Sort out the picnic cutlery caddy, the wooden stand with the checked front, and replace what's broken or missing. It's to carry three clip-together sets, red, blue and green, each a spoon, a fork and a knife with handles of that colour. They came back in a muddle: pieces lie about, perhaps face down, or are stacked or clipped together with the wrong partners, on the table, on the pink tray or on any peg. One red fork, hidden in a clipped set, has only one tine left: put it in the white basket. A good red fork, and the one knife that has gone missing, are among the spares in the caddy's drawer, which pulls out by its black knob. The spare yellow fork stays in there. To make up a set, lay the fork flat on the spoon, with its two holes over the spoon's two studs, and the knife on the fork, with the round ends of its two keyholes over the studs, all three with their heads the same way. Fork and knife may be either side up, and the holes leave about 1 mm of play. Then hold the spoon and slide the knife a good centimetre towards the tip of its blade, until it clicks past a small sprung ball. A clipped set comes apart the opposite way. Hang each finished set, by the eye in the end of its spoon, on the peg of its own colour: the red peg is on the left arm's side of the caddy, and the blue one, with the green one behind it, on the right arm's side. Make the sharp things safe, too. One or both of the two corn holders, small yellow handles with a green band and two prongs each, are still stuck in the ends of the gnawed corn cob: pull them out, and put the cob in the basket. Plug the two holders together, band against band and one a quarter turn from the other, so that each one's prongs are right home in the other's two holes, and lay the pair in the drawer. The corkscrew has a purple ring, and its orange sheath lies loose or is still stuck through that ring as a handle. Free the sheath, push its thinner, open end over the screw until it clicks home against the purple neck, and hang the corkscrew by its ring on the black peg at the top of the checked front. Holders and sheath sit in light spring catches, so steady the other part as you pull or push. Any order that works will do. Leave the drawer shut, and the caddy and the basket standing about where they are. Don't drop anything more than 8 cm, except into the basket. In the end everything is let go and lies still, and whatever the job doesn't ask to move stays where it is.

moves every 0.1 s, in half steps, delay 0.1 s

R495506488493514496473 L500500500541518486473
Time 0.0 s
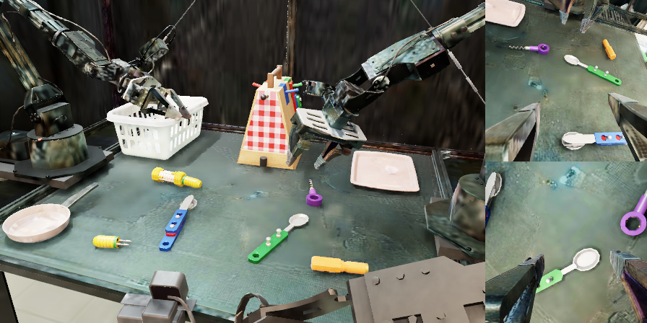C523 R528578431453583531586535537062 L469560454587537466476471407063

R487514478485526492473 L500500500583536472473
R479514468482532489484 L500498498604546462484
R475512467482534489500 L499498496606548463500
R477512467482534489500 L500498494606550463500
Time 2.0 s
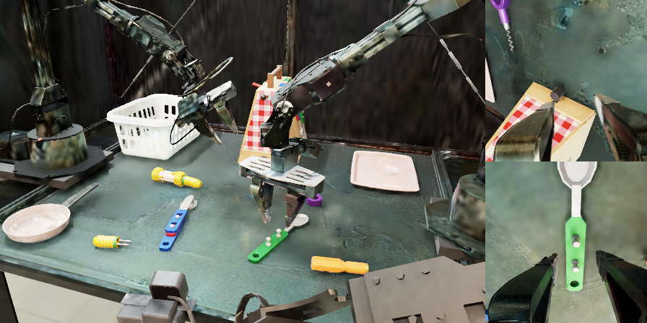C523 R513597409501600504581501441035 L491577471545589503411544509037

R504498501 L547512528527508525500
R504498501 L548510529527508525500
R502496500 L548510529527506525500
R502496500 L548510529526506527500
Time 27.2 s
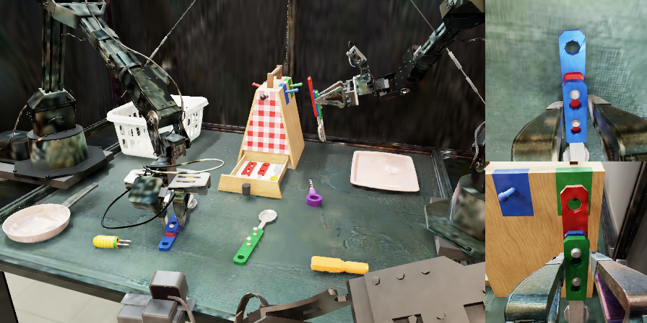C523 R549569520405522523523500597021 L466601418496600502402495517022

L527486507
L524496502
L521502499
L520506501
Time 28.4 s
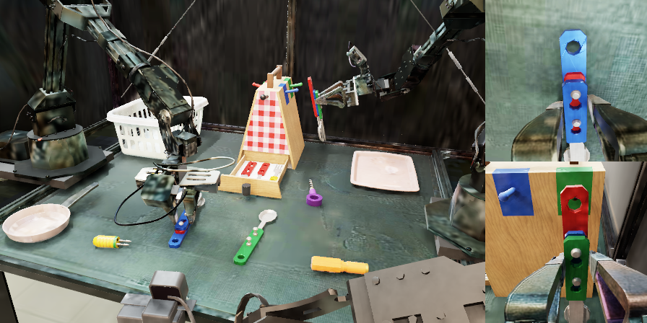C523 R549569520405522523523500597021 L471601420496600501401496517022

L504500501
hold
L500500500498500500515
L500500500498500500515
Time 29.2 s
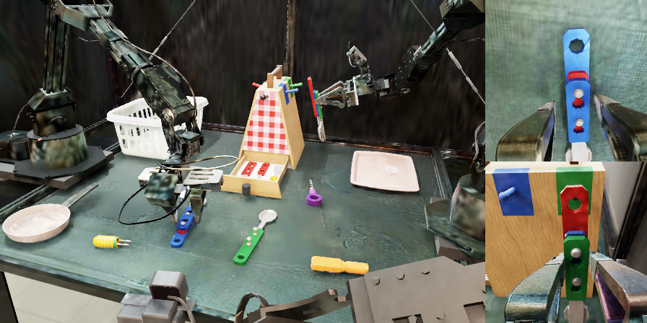C523 R549569520405522523523500597021 L472601420497600500401497516035

L496500499
L496500499
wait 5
L500460506500498500500
L501422513496496499500
L512418536486486490500
L523436557477478484500
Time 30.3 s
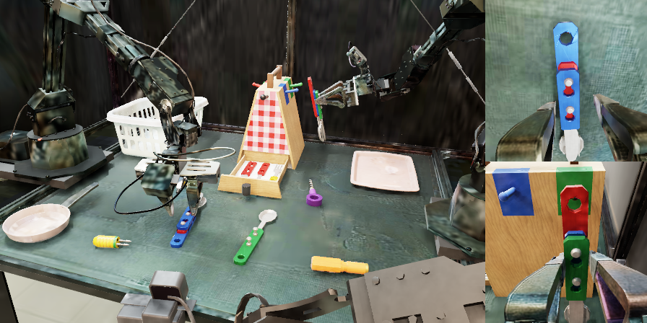C523 R549569520405522523523500597021 L470595422496600500401496516035

L524464560481478487500
L523472564481478487500
L521474565477478484500
L519478554479480484500
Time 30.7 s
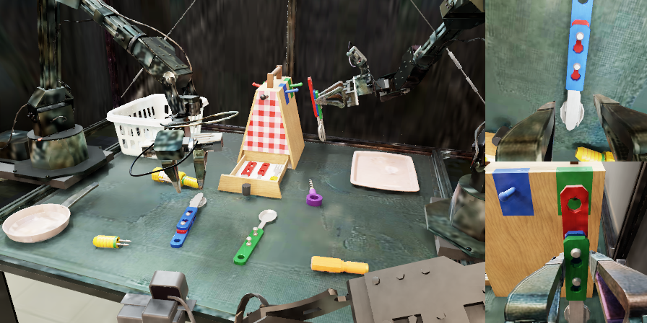C523 R549569520405522523523500597021 L473589432504599488400505504035

L522478561479476484500
L520478567477476486500
L518480558481478487500
L521480563479476486500
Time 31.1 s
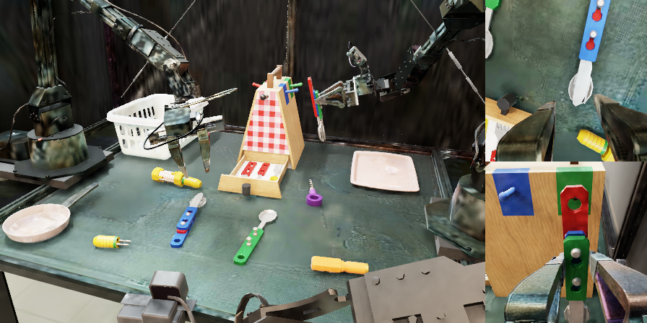C523 R549569520405522523523500597021 L476585443515596477401513491035

L521480565477476486500
L518482558480478489500
L521480565479474486500
L520480567477474486500
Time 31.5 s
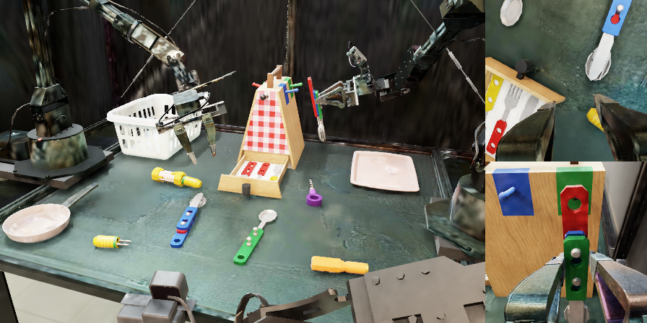C523 R549569520405522523523500597021 L478582454526591468404519478035

L518482558480476489500
L519484565478474488500
L518480566476474488500
L518484560480476491500
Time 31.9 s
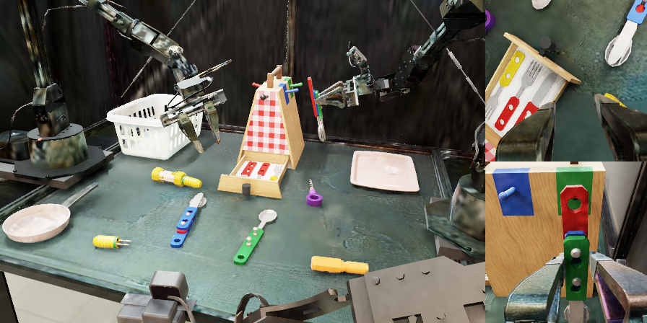C523 R549569520405522523523500597021 L481579464537584461410523464035

L517484564478474490500
L518482566474474487500
L516484560478478490500
L517482564476476488500
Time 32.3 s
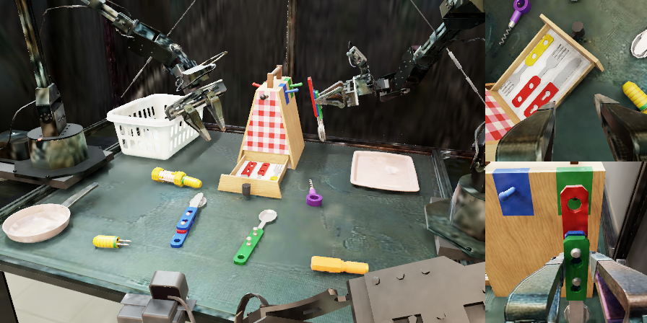C523 R549569520405522523523500597021 L484576476549576457417525450035

L518482566474476487500
L514488557477478492500
L515490564475476492500
L518488568474476489500
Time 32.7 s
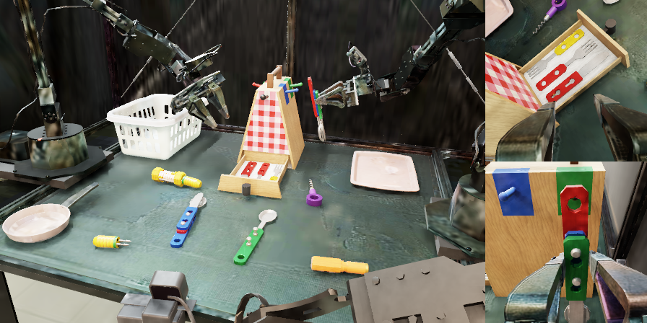C523 R549569520405522523523500597021 L486572486560566455426525437035

L514492559477478492500
L517488564476478490500
L522484569474476487500
L519486563478480488500
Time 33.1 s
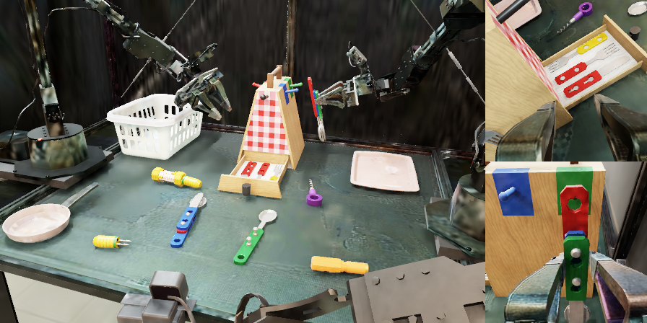C523 R549569520405522523523500597021 L488569498571554455437520425035

L520484569476478488500
L523480574475476485500
L521482565479480486500
L520482569479478486500
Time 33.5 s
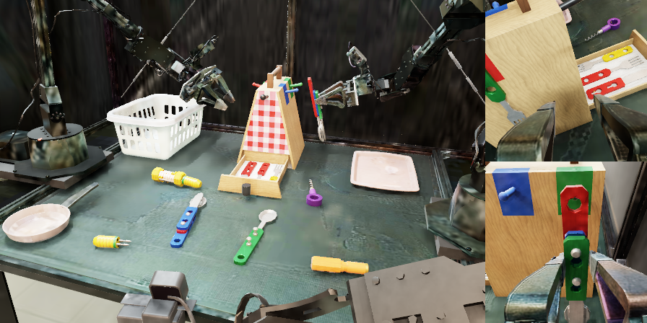C523 R549569520405522523523500597021 L490567507579545458447515416035

L521480573475478485500
L518482566479480486500
L517484564481480487500
L516486558482482489500
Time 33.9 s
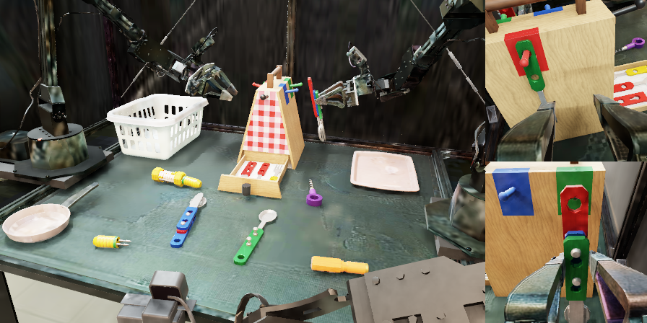C523 R549569520405522523523500597021 L493564518587533463458508409035

L516484558482484489500
L514486551484486490500
L510492533489490493500
L515498516495496497500
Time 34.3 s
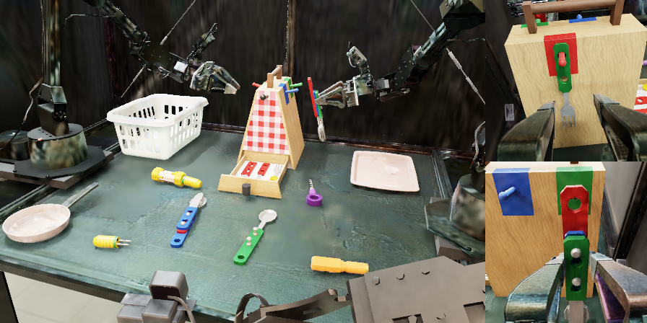C523 R549569520405522523523500597021 L495562525591526468466502406035

L519502505
L522504502
L521504497
L521502497
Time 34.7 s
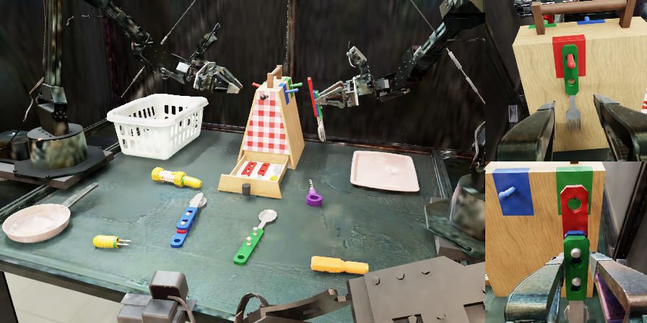C523 R549569520405522523523500597021 L497562526592525469468501405035

L521504497
L521504497
L517502498
L512500501
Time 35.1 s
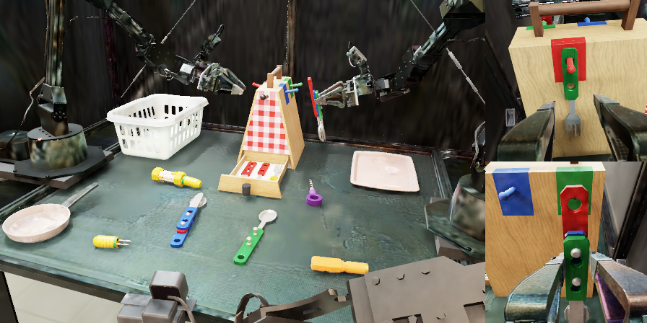C523 R549569520405522523523500597021 L499562525592525469468501405035

L508500502
L507500504
L507500504
L506500501
L504500501
